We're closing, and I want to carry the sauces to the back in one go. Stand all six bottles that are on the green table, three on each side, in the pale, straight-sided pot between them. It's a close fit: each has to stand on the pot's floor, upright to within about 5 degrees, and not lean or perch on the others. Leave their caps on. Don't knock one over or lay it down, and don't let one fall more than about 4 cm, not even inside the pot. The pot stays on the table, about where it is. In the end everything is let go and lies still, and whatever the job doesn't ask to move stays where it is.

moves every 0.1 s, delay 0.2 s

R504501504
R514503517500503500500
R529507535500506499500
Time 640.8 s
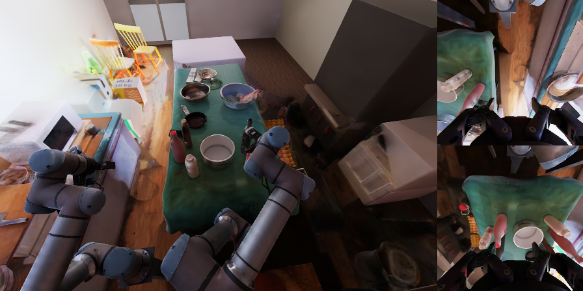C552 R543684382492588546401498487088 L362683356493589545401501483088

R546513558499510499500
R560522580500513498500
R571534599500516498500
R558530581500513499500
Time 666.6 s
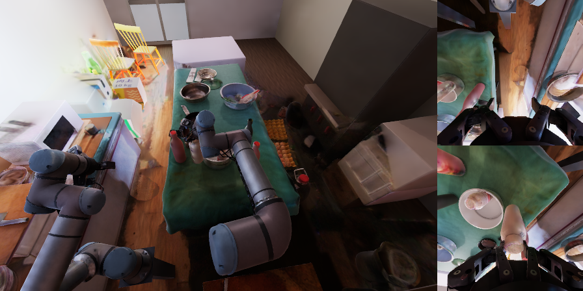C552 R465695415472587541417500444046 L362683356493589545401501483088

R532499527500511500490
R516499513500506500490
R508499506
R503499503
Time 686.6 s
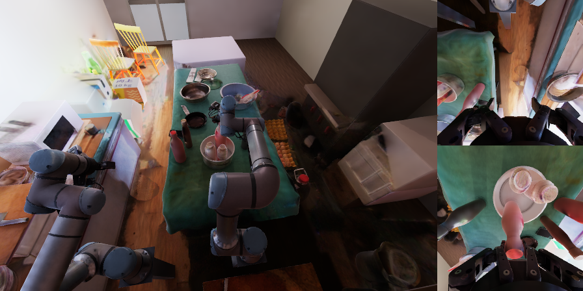C552 R503706459489587548402500478043 L362683356493589545401501483088

R501517501
R501514501
R501512500
R501509500
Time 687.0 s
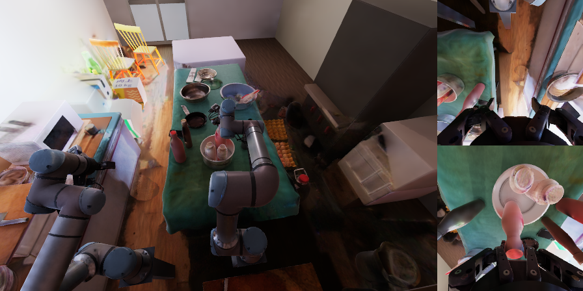C552 R503711459489587548402500478043 L362683356493589545401501483088

R501507500
R500505500500500501516
R500503501500500501516
R500502501500500501516
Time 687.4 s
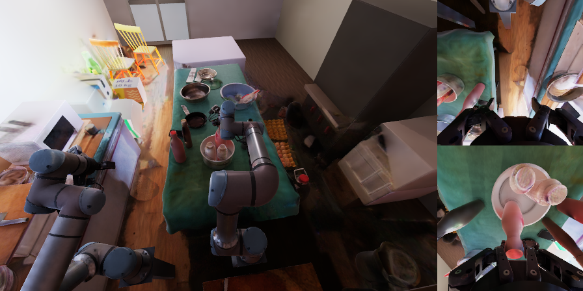C552 R503713459489587548402500478043 L362683356493589545401501483088

R500501500500500500516
R501495499500500500514
R501490497
R507471495
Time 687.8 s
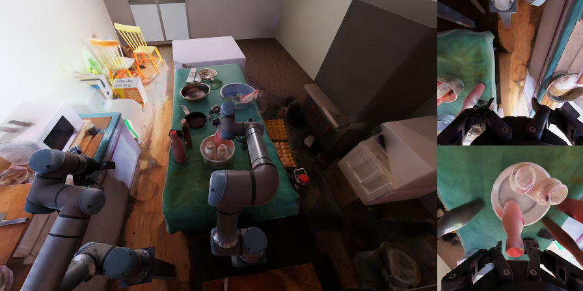C552 R503713460488587549402499478059 L362683356493589545401501483088

R513453494
R512457494
R509467495
R506480497
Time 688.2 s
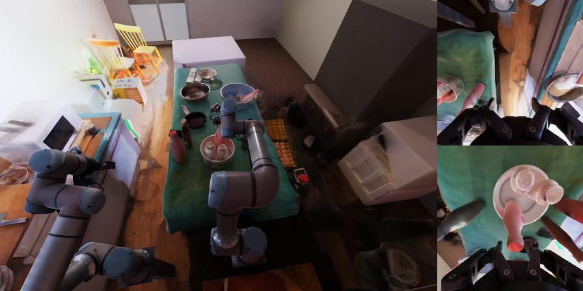C552 R504710459489587549402499478059 L362683356493589545401501483088

R503489498
R501494499
R500497499
hold
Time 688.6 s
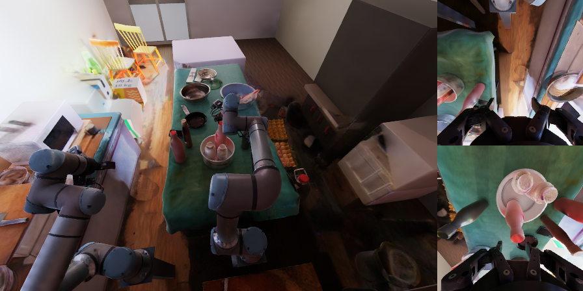C552 R506702458489587549402499478059 L362683356493589545401501483088

hold
hold
hold
hold
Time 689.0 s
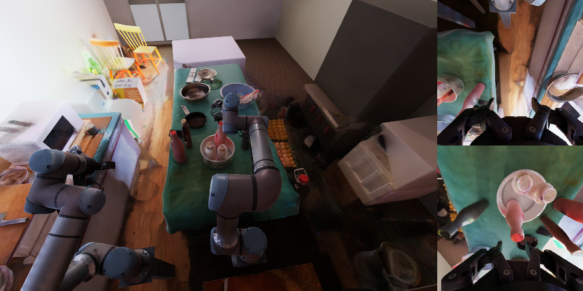C552 R506701458489587548402499478059 L362683356493589545401501483088

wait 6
R530501507500505500500
R594501516500516500500
R659501519500528499500
R646501517500525499500
R614499511500520499500
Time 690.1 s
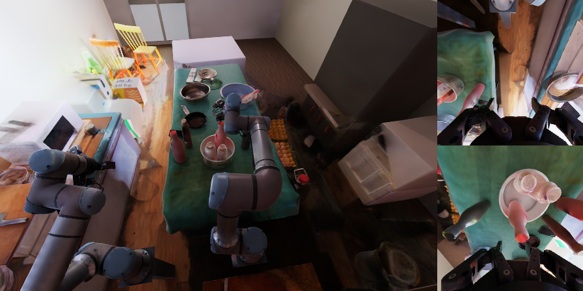C552 R509701459490587549402499480059 L362683356493589545401501483088

R599499504500517500500
R566499501500511500500
R545499500501508500500
R527499500500504500500
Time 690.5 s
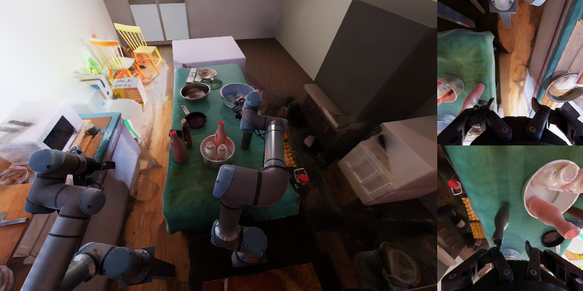C552 R544702463501587549400500501059 L362683356493589545401501483088

R514498500
R507499500
R504499500
R502499500
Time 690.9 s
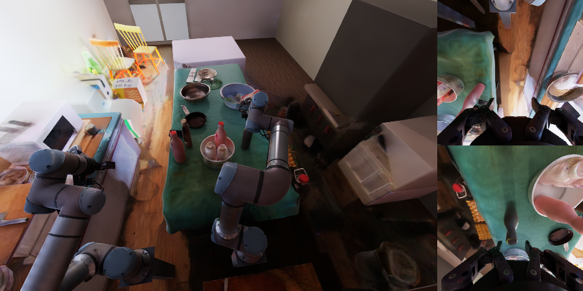C552 R553702463503587550400500506059 L362683356493589545401501483088

hold
hold
hold
hold
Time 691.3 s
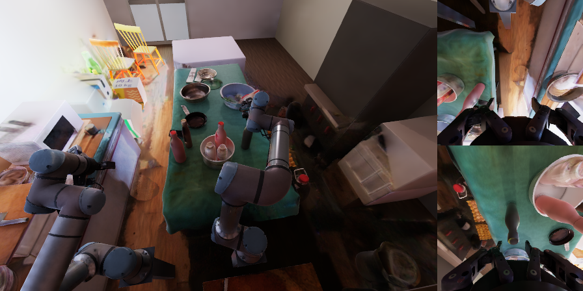C552 R554702463503587549400500506059 L362683356493589545401501483088

R499505502
R499509504
R500513505
R500515506
R500516506
R500516506
R500514505
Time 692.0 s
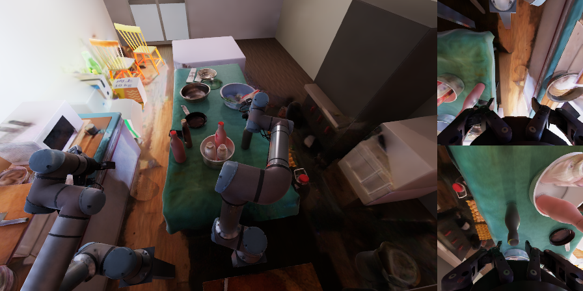C552 R554704464503587549400500506059 L362683356493589545401501483088

R500513504
R500511504
R500511503
R500510503
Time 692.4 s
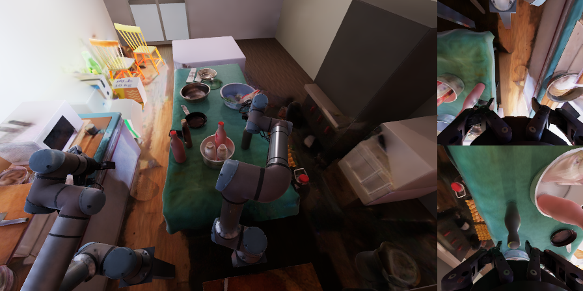C552 R554707466503587549400500506059 L362683356493589545401501483088

R500509503
R500509503
R500508502
R500507502
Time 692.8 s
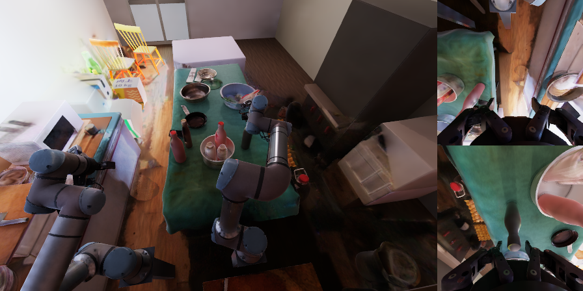C552 R554709466503587549400500506059 L362683356493589545401501483088

R500507502
R500506502
R499506502
R499506501
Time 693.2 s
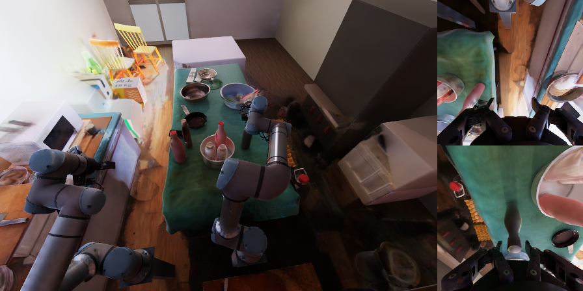C552 R554711467503587549400500506059 L362683356493589545401501483088

R499505501
R500505501
R500505501
R500505501
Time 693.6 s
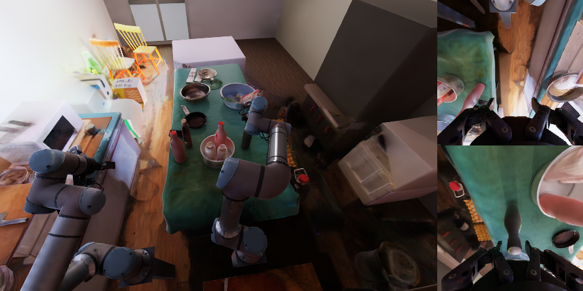C552 R554712467503587549400500506059 L362683356493589545401501483088

R500505501
R500505501
R500505501
R500505501
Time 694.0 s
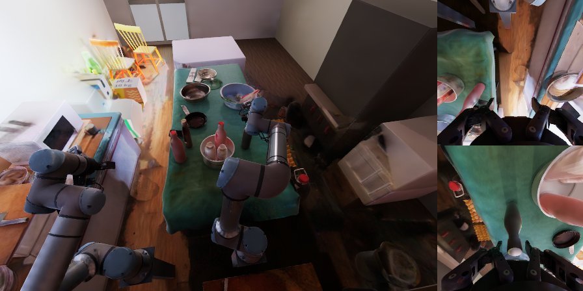C552 R554713468503587549400500506059 L362683356493589545401501483088

R500504501
R499503501
R499502500
hold
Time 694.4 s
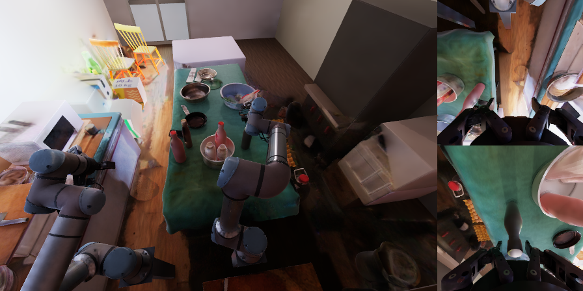C552 R554714468503587549400500506059 L362683356493589545401501483088

hold
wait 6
R501500500501500500460
R501500500501500500460
R500500500500500500460
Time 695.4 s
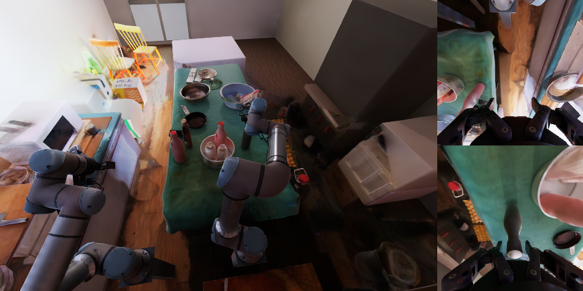C552 R554714468503587549400500506059 L362683356493589545401501483088

R500499500
R501498500500500500460
R500499500500500500465
R500499500500500500465
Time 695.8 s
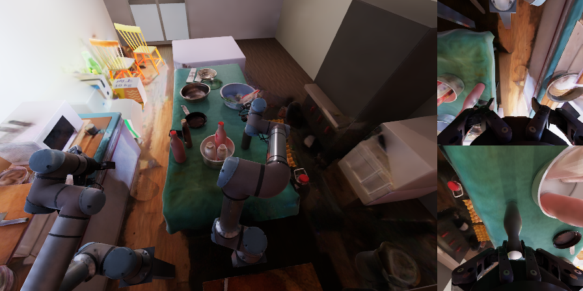C552 R554714468503587550400500506036 L362683356493589545401501483088

R500499500500500500465
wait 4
R500489501
R500479500
R493464495
R485452489
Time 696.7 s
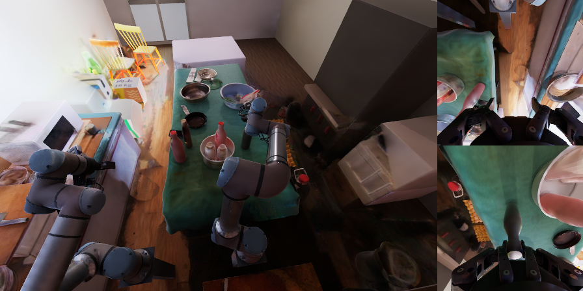C552 R554714468503587549400500506036 L362683356493589545401501483088

R477444483
R471439478
R467437475
R466437473
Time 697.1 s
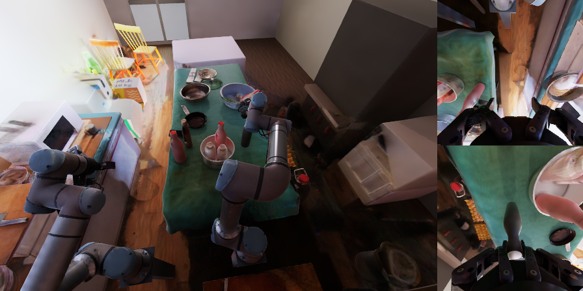C552 R552705466503587549400500506036 L362683356493589545401501483088

R465437473
R464437472
R473452479
R481467485
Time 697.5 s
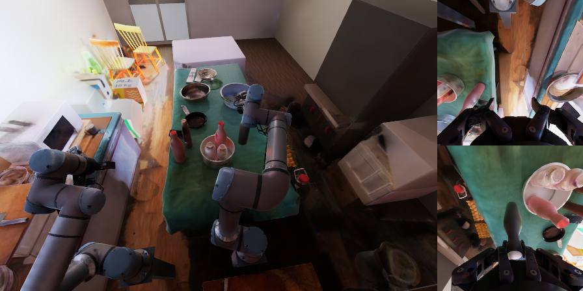C552 R544689460503587550400500506036 L362683356493589545401501483088

R489481491
R494491496
R497496498
R498499499
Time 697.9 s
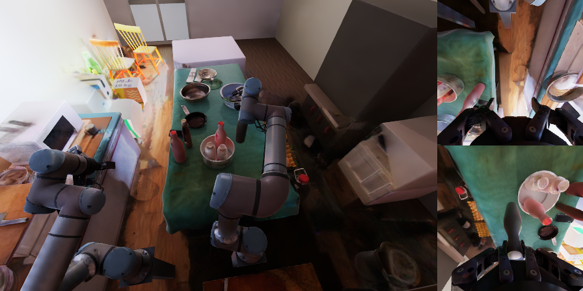C552 R538679456503587550400500506036 L362683356493589545401501483088

hold
hold
R501502501
R501502501
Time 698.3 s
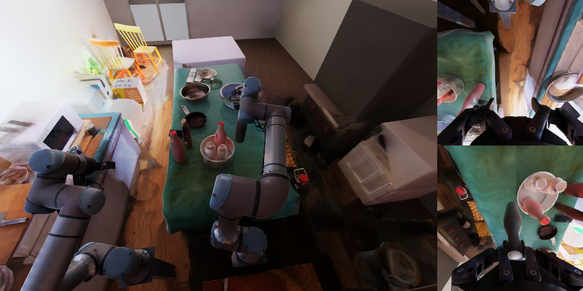C552 R538678455503587550400500506036 L362683356493589545401501483088

R485502489500494500490
R455502465500481500490
R440502452500475500490
R446500457500477500490
R461501468500483500490
R478501481500490500490
R489501490500495500490
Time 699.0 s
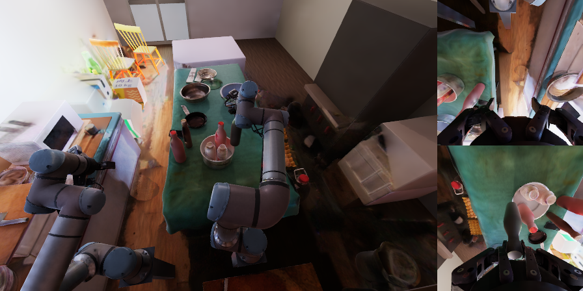C552 R527678447495587550400500491036 L362683356493589545401501483088

R494500495
R497500497
R498500499
hold
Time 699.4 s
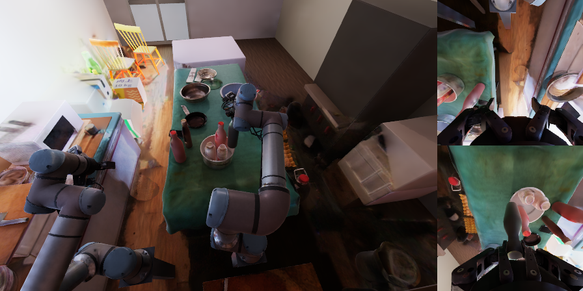C552 R523678443492587549401500484036 L362683356493589545401501483088

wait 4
R495502500
R490503499
R484505499
R480506498
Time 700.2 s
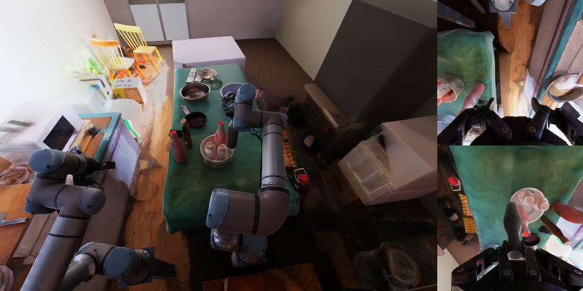C552 R522679443492587549401500484036 L362683356493589545401501483088

R482506498
R485511499
R489515499
R491520499
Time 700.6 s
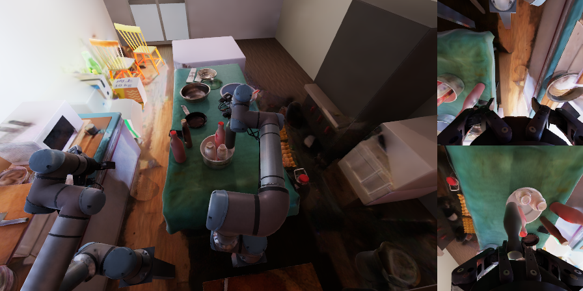C552 R518679442492587549401500484036 L362683356493589545401501483088

R493521499
R495523499
R498524500
R500525500
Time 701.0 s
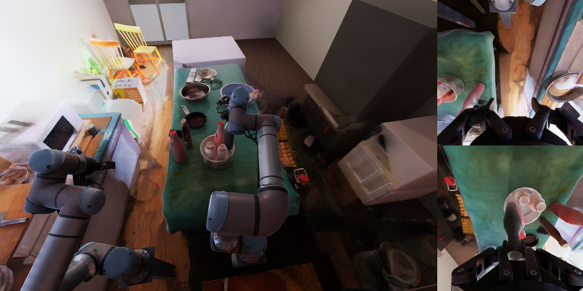C552 R516683442492587549401500484036 L362683356493589545401501483088

R501525500
R501521500
R501521500
R502521500
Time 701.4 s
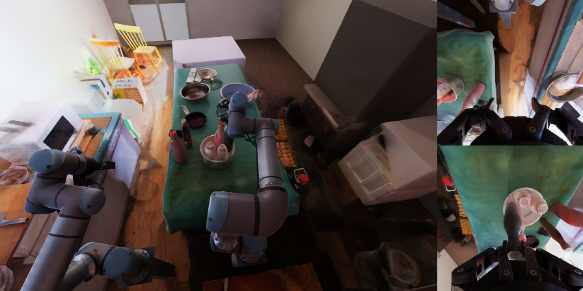C552 R515689442492587549401500484036 L362683356493589545401501483088

R502523500
R502524500
R502520500
R502520500
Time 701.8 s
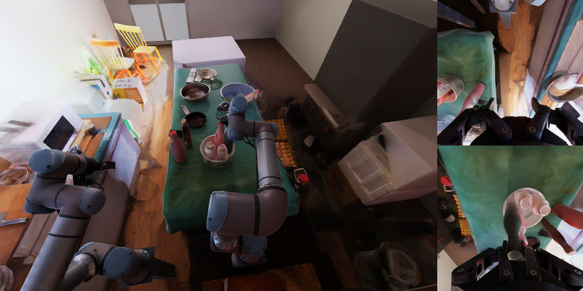C552 R515693442492587549401500484036 L362683356493589545401501483088

R502521500
R502523500
R502524500
R501520500
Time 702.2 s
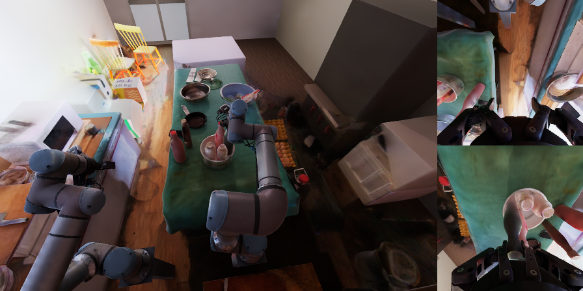C552 R516699442492587549401500484036 L362683356493589545401501483088

R502520500
R502521500
R502523500
R502524500
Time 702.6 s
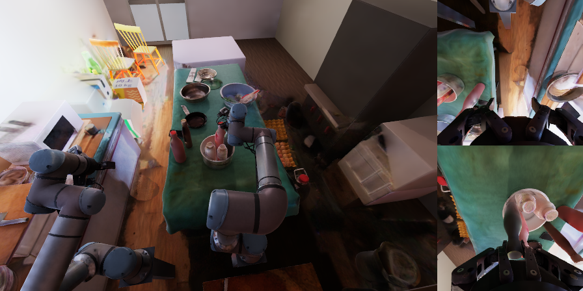C552 R516703442492587549401500484036 L362683356493589545401501483088

R501520500
R501518500
R501516500
R501513500
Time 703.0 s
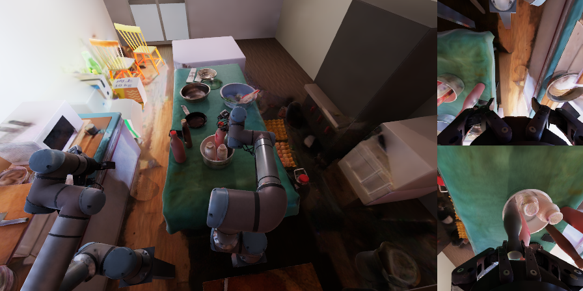C552 R516709442492587549401500484036 L362683356493589545401501483088

R501511500
R501509500
R501507500
R501505500500500500516
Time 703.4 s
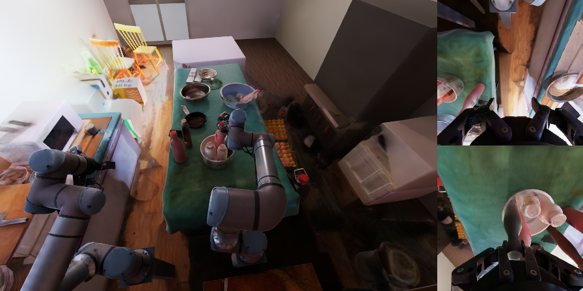C552 R517712442492587549401500484036 L362683356493589545401501483088

R500503500500500500516
R500502500500500500516
R500501500500500500516
R501495498499500500512
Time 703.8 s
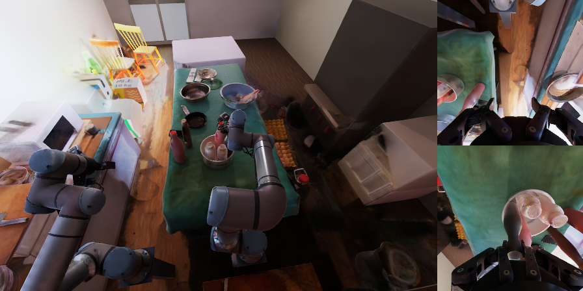C552 R517713442492587549401500484038 L362683356493589545401501483088

R501490497
R499476494
R497462492
R489454493500500500517
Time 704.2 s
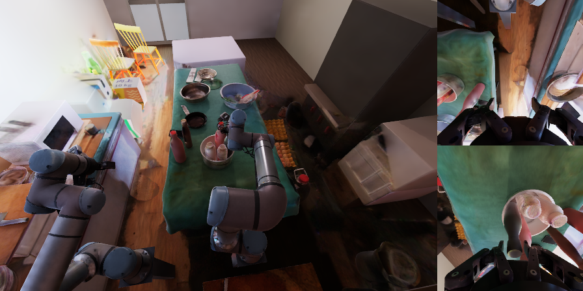C552 R517712442492587549401500484052 L362683356493589545401501483088

R481449494500500500517
R482460496500500500517
R486472497500500500517
R491484498
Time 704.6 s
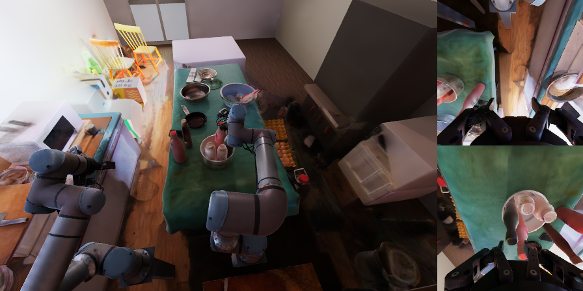C552 R515702440492587549401500484059 L362683356493589545401501483088

R495492498
R498496499
R499497499
hold
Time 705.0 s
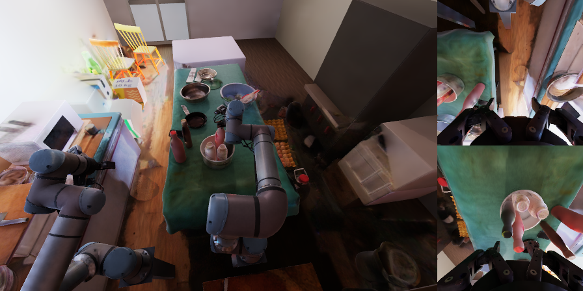C552 R512697440492587549401500484069 L362683356493589545401501483088

hold
hold
hold
R490501502500498500500
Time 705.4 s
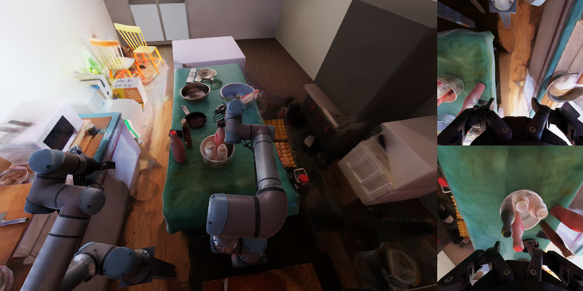C552 R512697440492587549401500484069 L362683356493589545401501483088

R461502508500492500500
R419504513500485500500
R371508514500477500500
R385507511500480500500
R355510503501475500500
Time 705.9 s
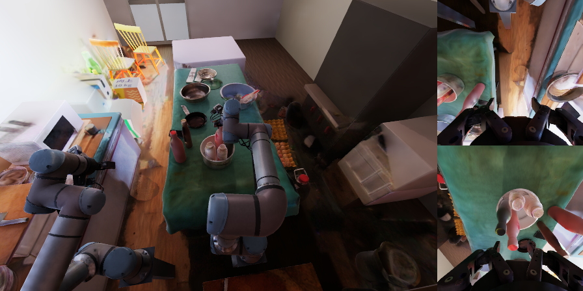C552 R504697441489587548402500479069 L362683356493589545401501483088

R390509500501481500500
R364512490501477500500
R396510490500483500500
R376513480500480500500
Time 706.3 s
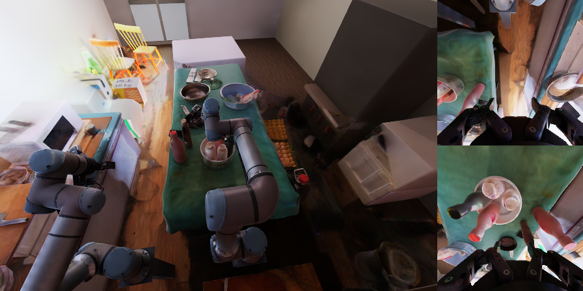C552 R473698443480587546408500461069 L362683356493589545401501483088

R373515474500480500500
R399513477500484500500
R416511478500487500500
R446508485500491500500
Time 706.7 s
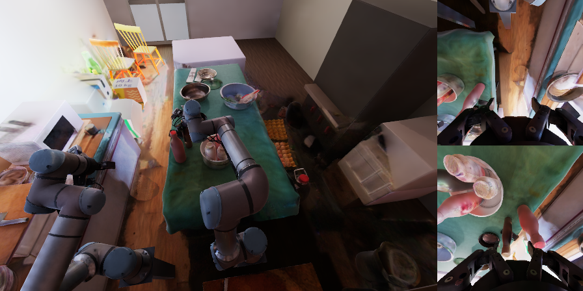C552 R444701439473587542415500447069 L362683356493589545401501483088

R468506491500495500500
R482504496
R491503498
R496502500
